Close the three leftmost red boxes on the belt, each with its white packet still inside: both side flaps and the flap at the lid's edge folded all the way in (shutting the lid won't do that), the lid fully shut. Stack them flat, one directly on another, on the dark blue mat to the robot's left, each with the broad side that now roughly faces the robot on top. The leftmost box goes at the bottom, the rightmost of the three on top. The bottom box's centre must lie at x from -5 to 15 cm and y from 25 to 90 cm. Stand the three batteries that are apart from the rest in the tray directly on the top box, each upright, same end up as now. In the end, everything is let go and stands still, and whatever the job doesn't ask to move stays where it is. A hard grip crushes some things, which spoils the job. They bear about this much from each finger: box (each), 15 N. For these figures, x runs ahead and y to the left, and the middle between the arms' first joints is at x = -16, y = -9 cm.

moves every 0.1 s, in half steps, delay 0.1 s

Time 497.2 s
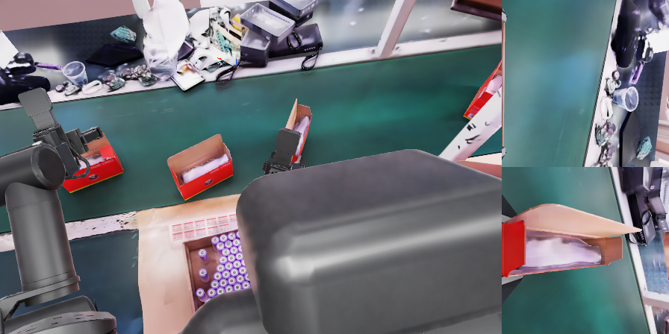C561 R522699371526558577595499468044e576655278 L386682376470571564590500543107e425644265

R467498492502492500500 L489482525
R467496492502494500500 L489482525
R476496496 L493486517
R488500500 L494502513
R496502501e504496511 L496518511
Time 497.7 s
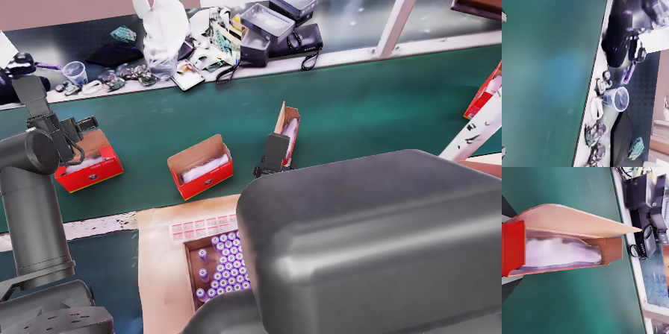C561 R516700370523558578596500472044e574654279 L384679381470570564590500543107e424641269

R496504501e506496513 L496526511
L497514508
R498500502 L503504496
R498502502 L506498487
R498502502 L509498481
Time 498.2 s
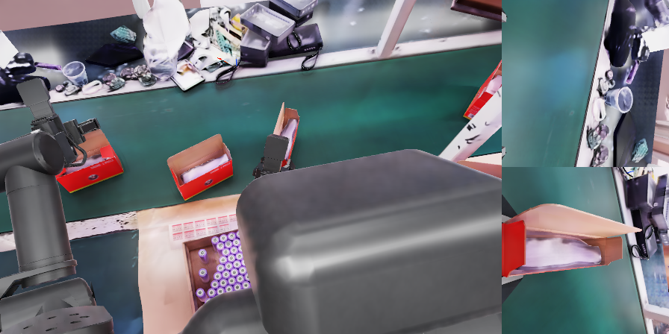C561 R516701370523558578596500472044e574654280 L383683381470571564590500543107e424641270

R496502501 L510500479
R496500501 L511500482
Re506496509 L513500482
R496500499500498500530e508496512 L513500482
R496500499500498500530 L511500482
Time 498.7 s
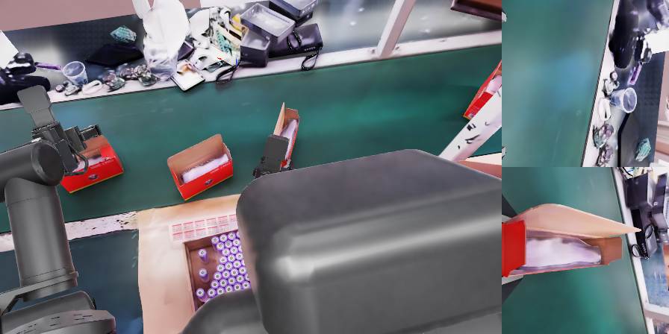C561 R516701370523557579596500472051e574654281 L385683376469571564590500543107e425644265

R500500500500498500522 L511498482e517514487
R500500500500500500506 L511498482e517514487
L514500480
L512502478
R497494491 L514504478
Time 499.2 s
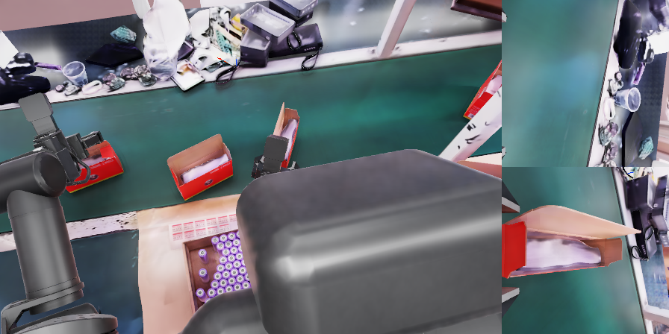C561 R516701370523557579596500473073e575654281 L388683371469570564590500543107e427647261

R497488485 L514504480
R497486483500498500507 L511512486
R500488480498498500507 L508518489
R501486482498500500509 L505520495
R501484484500500500505 L502520498
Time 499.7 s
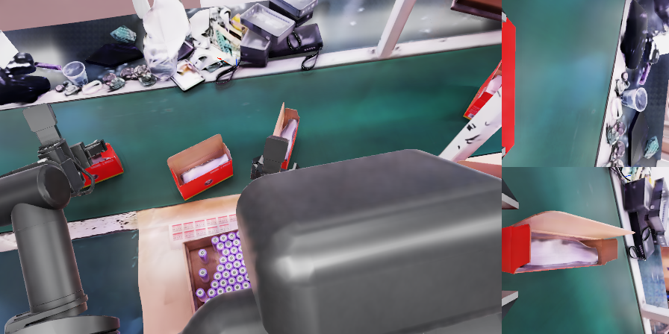C561 R515697367522557579596500473080e577654281 L389685367469570564590500543107e429649257

R503484484498494500507 L502522500
R505484485498490500505 L502522500
R508482489498482498507 L502522500
R506484491496476497505 L502520500
R507490495498482500500e532496492 L502514498
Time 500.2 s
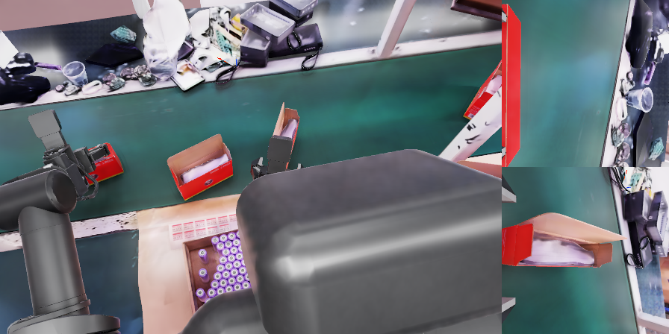C561 R516693364513559580599499485091e584653280 L389690367469570564590500543107e429649255

R506488499500482500500e528496489 L505494497
R511488496496480497500 L505478495
R512488500498484498500 L505476497
R506490503500490500507 L505486497
R504494503500494500507 L505492495
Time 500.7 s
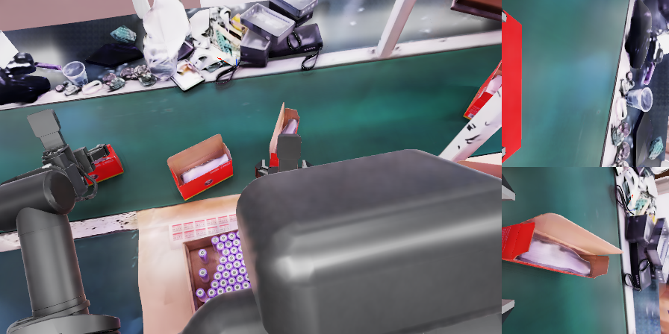C561 R517690363502560580600498499093e592651280 L390688366469571564590500543107e429649255

R504494503500496500505e506500491 L505492497
R504496503500496500500e504502489 L505492497
R504498499498496500500 L505492497
R504498499 L505492497
R504498501500496500500 L505492497
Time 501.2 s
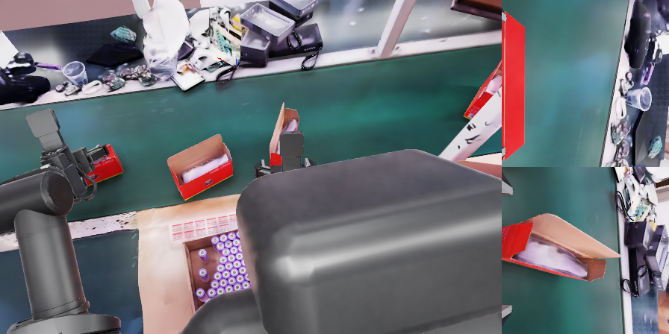C561 R518689363499560580600498503098e594651280 L391686365469571564590500543107e429650254

R504498501500494500500 L505492497
R506498501 L505492497
R504496503500496500500 L505492497
R502496502 L505494497
R504496503500496498500e503500494 L503494496
